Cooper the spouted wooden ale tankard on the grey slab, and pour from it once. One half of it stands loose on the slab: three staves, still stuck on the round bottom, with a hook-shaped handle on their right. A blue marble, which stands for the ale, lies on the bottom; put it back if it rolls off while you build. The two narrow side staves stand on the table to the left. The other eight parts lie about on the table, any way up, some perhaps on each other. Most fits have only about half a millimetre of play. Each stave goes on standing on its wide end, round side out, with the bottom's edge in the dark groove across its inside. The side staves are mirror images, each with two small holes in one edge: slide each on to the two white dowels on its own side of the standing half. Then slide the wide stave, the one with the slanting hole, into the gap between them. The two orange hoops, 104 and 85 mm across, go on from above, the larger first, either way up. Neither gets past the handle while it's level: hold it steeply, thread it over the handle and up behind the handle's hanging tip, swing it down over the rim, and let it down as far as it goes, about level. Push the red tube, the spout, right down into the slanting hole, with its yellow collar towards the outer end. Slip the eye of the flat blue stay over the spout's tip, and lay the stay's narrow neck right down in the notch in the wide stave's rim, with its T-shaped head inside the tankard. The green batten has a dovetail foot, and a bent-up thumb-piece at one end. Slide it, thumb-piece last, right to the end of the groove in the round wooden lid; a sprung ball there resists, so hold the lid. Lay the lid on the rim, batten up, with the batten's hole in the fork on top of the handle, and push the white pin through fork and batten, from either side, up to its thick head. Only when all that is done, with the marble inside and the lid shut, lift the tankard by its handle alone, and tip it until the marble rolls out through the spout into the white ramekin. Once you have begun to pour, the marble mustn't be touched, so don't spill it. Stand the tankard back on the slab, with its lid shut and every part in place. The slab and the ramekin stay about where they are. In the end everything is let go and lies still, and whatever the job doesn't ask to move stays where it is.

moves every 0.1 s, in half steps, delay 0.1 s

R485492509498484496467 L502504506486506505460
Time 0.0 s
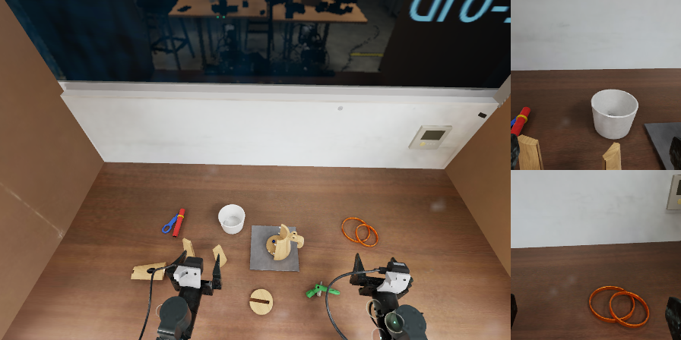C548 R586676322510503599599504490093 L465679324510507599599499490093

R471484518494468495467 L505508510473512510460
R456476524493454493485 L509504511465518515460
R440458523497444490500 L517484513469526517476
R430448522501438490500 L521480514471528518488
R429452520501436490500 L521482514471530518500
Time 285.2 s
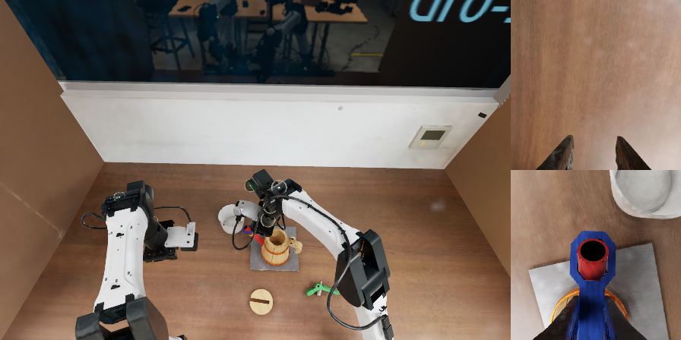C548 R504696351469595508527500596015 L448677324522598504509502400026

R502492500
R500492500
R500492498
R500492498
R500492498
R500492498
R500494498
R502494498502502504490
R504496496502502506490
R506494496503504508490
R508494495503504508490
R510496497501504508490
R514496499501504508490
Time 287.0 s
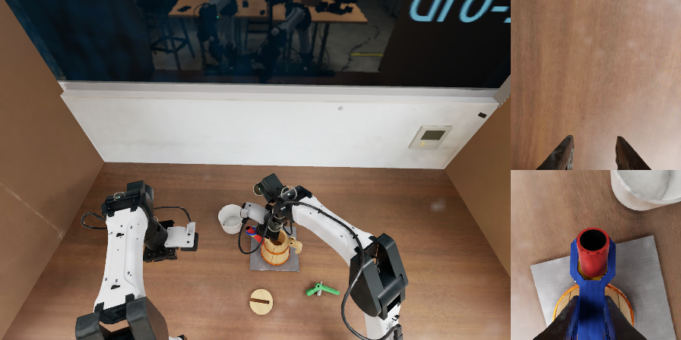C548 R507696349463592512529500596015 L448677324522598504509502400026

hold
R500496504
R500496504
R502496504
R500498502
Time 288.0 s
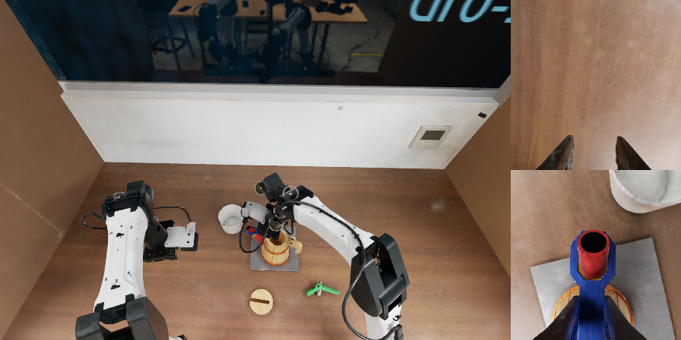C548 R507695349461592511529500596015 L448677324522598504509502400026

R500502500500502504490
R500502500501502506490
R500502502501502508490
R500502502503504508490
R500502502501504508490
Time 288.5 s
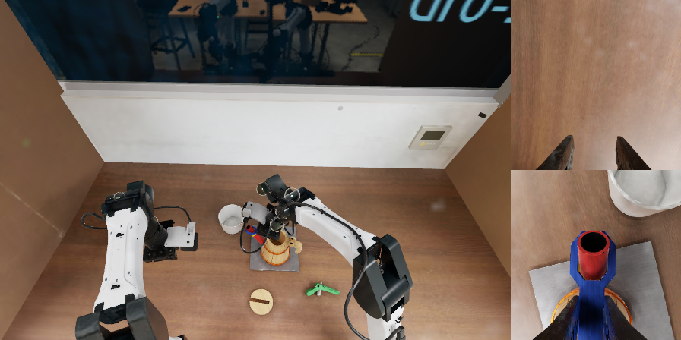C548 R507696350458590513529500596015 L448677324522598504509502400026

R500502500501504508490
R500502500501504508490
R500502498499504508490
R500504498499504508490
R500506500499504508490
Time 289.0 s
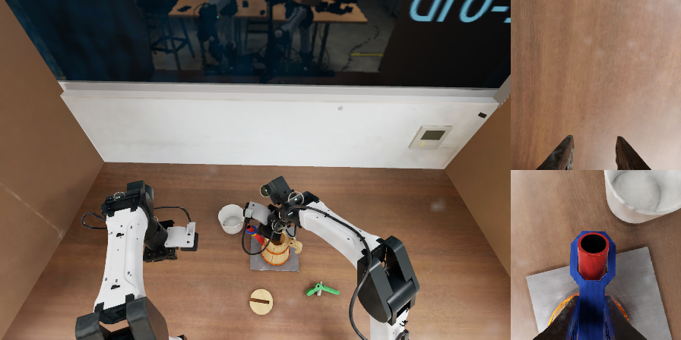C548 R507696350454587516529498596015 L448677324522598504509502400026

R500508500499504508490
R500508498497504508490
R500510498497504508490
R500510498496504504490
R500510498494504499490
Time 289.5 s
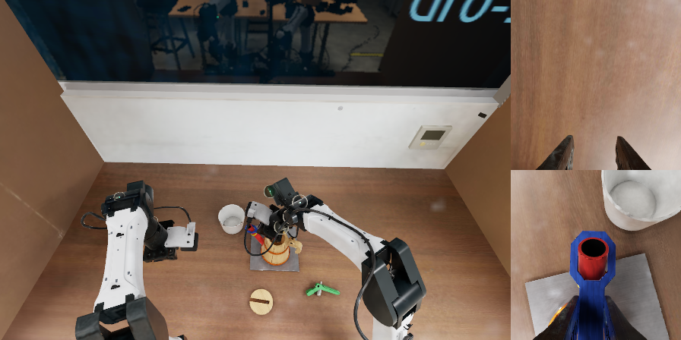C548 R507695350449584518529498596015 L448677324522598504509502400026

R500512496494504499490
R500510498494504499490
R500510498494502499490
R500510498
R500510498
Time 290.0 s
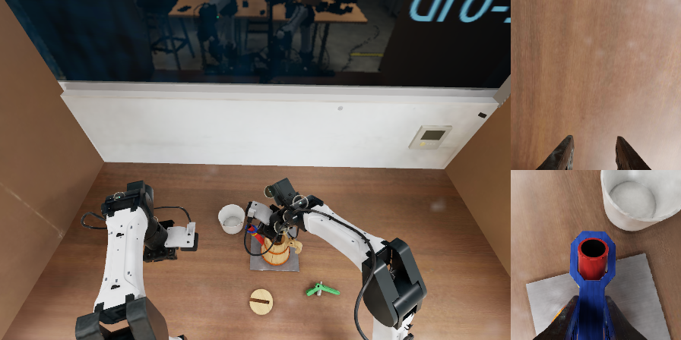C548 R507695350448584518530499595015 L448677324522598504509502400026

R500508500
R498508500
R498508500
R498508502
R500508502
R500508500
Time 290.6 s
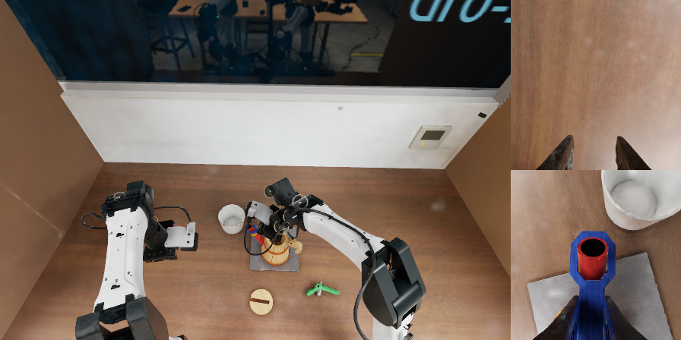C548 R507695350449584517531499595015 L448677324522598504509502400026

R500508500
R500508500
R500508500
R500508500
R502506500498500494490
R502506498497500492490
R502504500497500488490
R504502502499502486490
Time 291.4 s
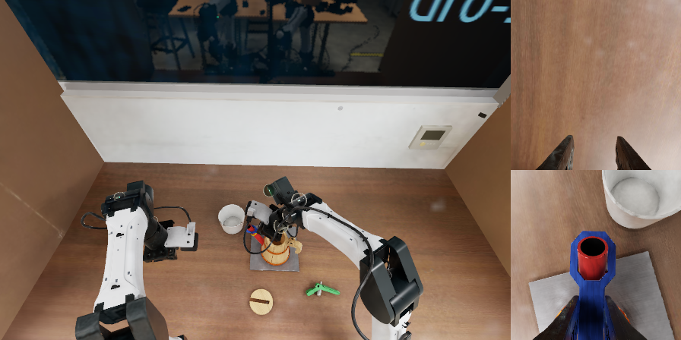C548 R507695350450585515531501595015 L448677324522598504509502400026

R506500503501502486490
R506498503503502486490
R506496503503502484490
R506494503503500484490
R506494503505500486490
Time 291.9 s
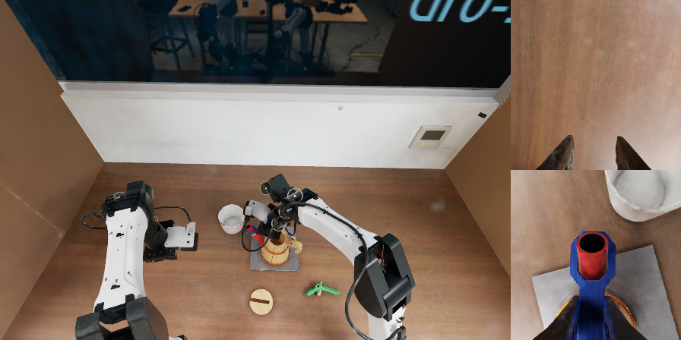C548 R507696350455589511531504595015 L448677324522598504509502400026

R504492506507500491490
R504492506510500495490
R504492504510500497490
R506494501508500499490
R508494501508500503490
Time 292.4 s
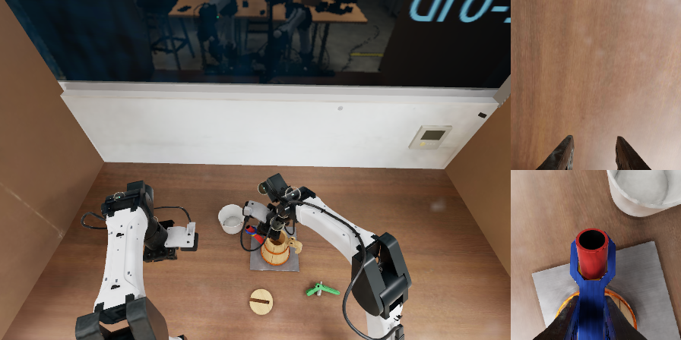C548 R507696350457590510531504595015 L448677324522598504509502400026

R508496501508500505490
R508496499509500507490
R506498499507500507490
R506500498505500510490
R504502498505500510490
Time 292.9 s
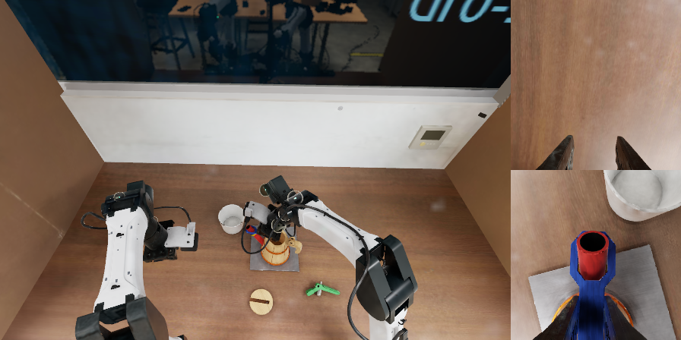C548 R507696350454588515531500595015 L448677324522598504509502400026

R506504498503500510490
R508506497501500510490
R508508497501500510490
R508508497
R508508497498500500490
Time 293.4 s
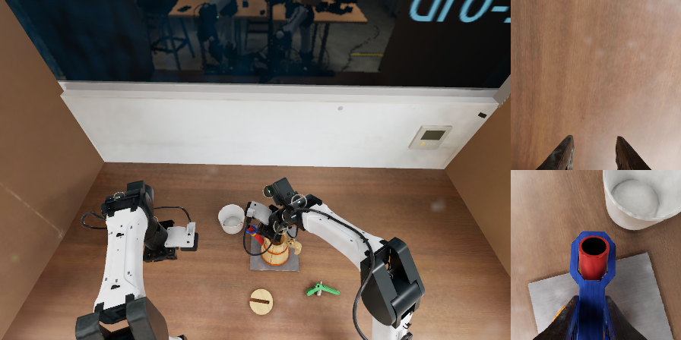C548 R506695350449584517530500595015 L448677324522598504509502400026

R508508497
R506508499
R506508499
R506508499
R506508499
R506508499
R506506499
R506508499
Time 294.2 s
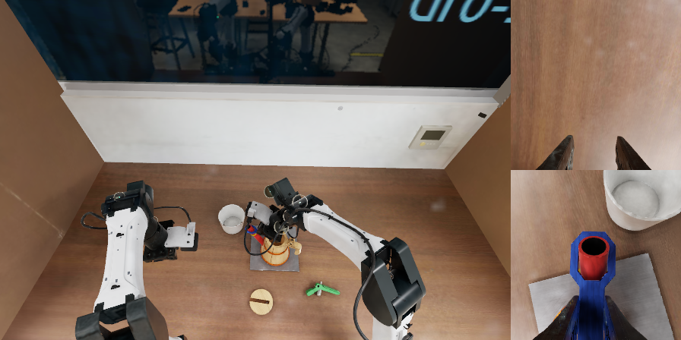C548 R506695350448584516530500595015 L448677324522598504509502400026

R506508499
R506506499
R504506498
R504506498
R504506498
R504506498
R504506498499502494490
R504504498497502490490
R504502500497502486490
R502500502497502484490
R497494506499500486490
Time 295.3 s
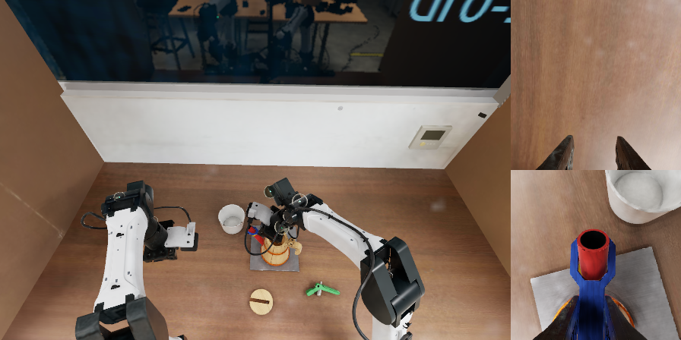C548 R508696349451586514531502595015 L448677324522598504509502400026

R497486510503502486490
R497486512505502486490
R497486512505502488490
R497486510505502492490
R497488510508502495490
